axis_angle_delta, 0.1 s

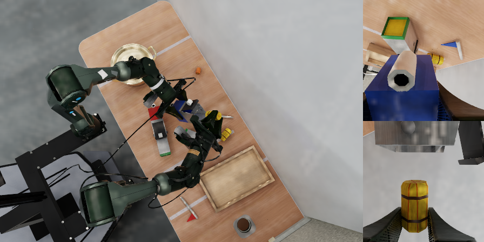R 405 -88 232, 82 52 -25, -23 69 68, 26. L 335 1 130, 27 -74 -61, 86 47 -19, 48. Camera 213 -201 1102, 10 18 -98, 87 -49 0

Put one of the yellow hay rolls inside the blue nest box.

right position: -0.9 0.8 -1.5; rotation: -0.14 -0.23 0.96 0.3; gripper: 0.0
left position: 0.0 0.0 0.0; rotation: -0.15 -0.43 -0.89 0.1; gripper: 0.3
